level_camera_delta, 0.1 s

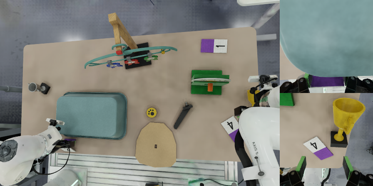R 284 757 -47, -5 97 -22, 100 4 -3, 80. L -531 833 -199, 0 99 -13, 100 0 -1, 61. Camera 860, -19 98 6, 98 19 0

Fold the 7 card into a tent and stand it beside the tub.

R519505505498501498499 L500500500500500500460
